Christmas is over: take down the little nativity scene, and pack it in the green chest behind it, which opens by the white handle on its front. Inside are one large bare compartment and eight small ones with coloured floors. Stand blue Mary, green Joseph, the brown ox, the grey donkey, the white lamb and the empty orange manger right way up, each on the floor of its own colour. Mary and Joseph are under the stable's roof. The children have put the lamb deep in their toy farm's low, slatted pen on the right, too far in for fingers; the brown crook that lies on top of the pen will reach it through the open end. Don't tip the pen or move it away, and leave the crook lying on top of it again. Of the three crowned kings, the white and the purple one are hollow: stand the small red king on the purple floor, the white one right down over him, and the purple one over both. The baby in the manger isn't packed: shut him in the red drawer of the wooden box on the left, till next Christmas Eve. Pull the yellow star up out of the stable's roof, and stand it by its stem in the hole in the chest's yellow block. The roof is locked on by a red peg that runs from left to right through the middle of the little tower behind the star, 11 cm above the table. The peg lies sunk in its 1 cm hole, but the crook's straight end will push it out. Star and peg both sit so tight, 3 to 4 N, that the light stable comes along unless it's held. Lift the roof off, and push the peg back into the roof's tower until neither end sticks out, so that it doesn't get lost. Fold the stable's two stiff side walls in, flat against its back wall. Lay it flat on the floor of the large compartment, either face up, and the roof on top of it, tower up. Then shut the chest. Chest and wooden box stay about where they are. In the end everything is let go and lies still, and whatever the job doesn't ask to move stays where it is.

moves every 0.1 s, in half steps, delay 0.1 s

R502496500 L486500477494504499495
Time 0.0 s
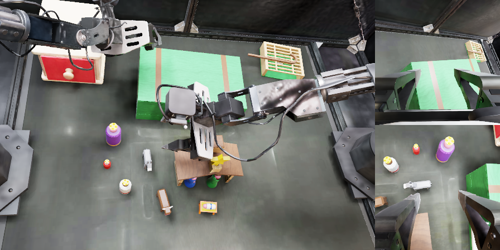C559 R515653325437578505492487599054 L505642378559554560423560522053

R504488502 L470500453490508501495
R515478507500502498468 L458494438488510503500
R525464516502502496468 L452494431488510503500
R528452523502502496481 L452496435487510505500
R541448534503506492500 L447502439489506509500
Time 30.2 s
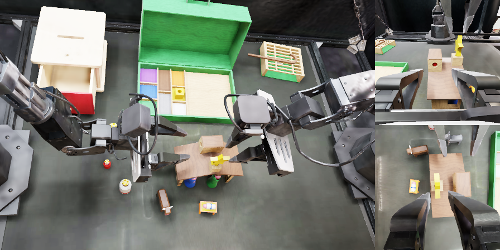C559 R545637309451587492486502599024 L528648317599513511489501599045

L505502507
L516510503
L530512507
L534514505
L530516505
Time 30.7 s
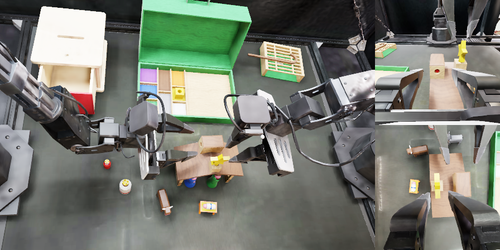C559 R545637309451587492486502599024 L532647319599511512488500599045

L526516504
L518512504
L514512503
L514510501
L516510503
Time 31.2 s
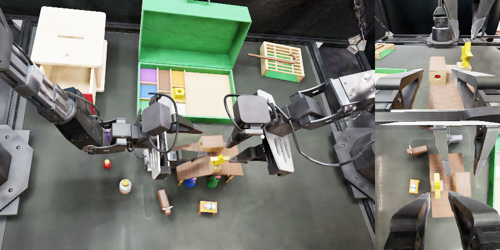C559 R545637309451587492486502599024 L537648319599511512488500599045

L516512501
L514512503
L508512501
L504508500
L502506500
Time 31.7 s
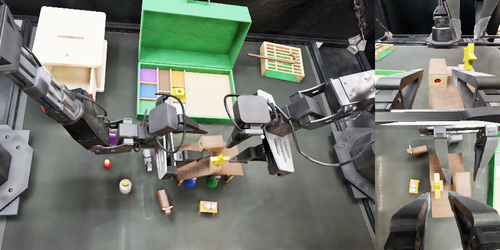C559 R545637309451587492486502599024 L540648320599511512488500599045

L502508500
L500508500498500502470
L500510500498500502470
L500506500498500502482
L500504500498500502489
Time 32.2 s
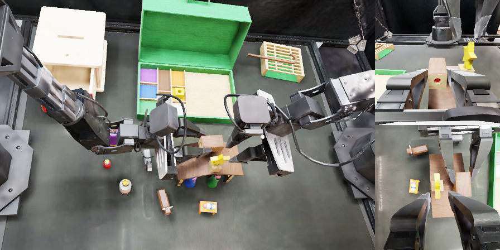C559 R545637309451587492486502599024 L540649320599511512488500599028

L498506502500500502488
L498504502500500502488
L498504500
hold
L498504500
hold
L498504500
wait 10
R494510497
R490520497
R488526499
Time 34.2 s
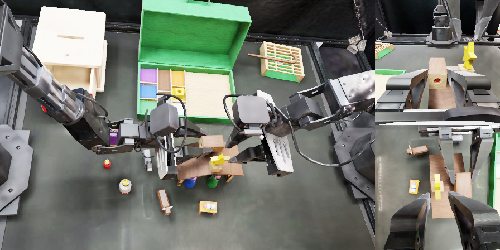C559 R545638309451587491486502599024 L540649320599512512488500599028

R492518499
R494514497
R494516499
R492518499
R494520499
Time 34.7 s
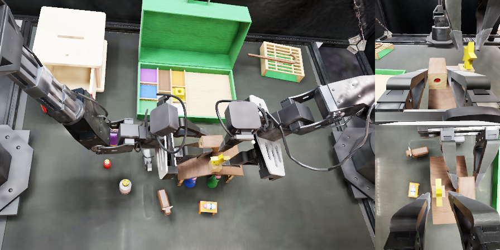C559 R543641309451587491486502599024 L540649320599512512488500599028

R492518499
R494514499
R498508500
R500506500
hold
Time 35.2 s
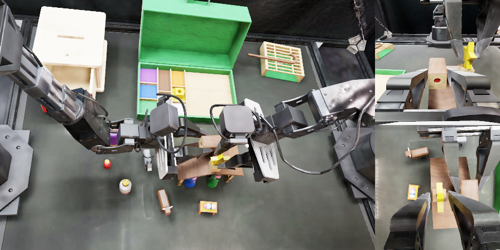C559 R542644308451587491486502599024 L540649320599512512488500599028

hold
hold
R502504498
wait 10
R500500500500500500476
R500498500500500500476
R500498500500500500489
R500500500500500500494
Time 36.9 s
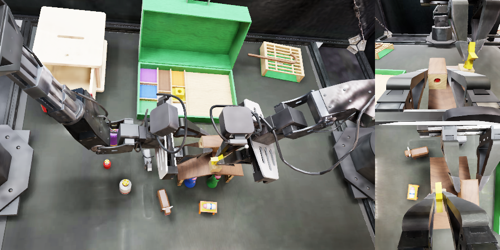C559 R542644308451587491486502599008 L540649320599512512488500599028

R500502500500500498494
R500498500500500500494
R500478502
R500456502
R500438500
R494420497
R496432498499500506494
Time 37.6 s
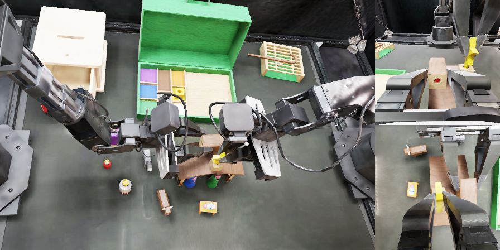C559 R542641309453588492486501599008 L540649320599512512488501599028

R496454498499500506494
R490466525499504506494
R481464552497510506494
R481464552497510506494
R478468562499512506494
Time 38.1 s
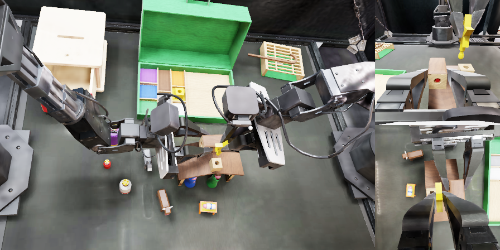C559 R542635312453588493488501599008 L540649320599512512488501599028

R478472568499514506494
R475472576500516504494
R480480562500512504494
R478492560502512502494
R478502564500512502494
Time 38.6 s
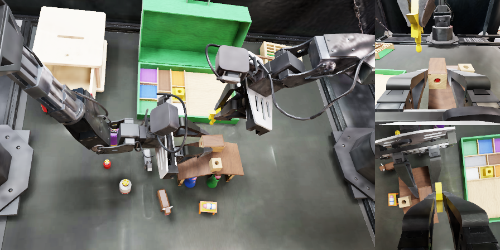C559 R538632328451587498500502600008 L540649320599512512488501599028

R473506576500514504494
R480502564502512504494
R478510560502512504494
R477518558502510504494
R474524568500512504494
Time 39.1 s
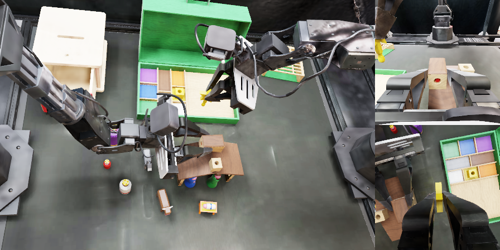C559 R534636341452588503509502600008 L540649320599512512488501599028

R481514558500510504494
R481520554502510504494
R479530556502510504494
R476538564502512504494
R481524552502510504494
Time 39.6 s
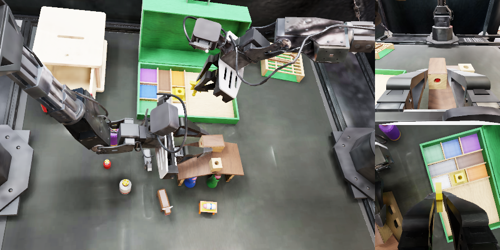C559 R531643351452588506517502599008 L540649320599512512488501599028

R481524548502510504494
R480528544502508504494
R482532545502508504494
R482524545501508506494
R487510535502506504494
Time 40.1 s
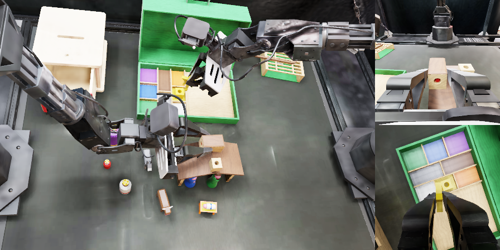C559 R529654362453588510524502597008 L540649320599512512488501599028

R490508521
R489508513502502504494
R489508509
R491506509
R495508510
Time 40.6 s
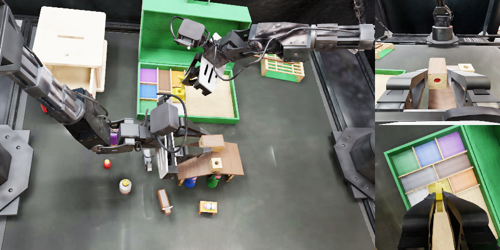C559 R527658366453587512526501596008 L540649320599512512488501599028

R497510510500502504494
R499510510
R499510508
R499504506
hold
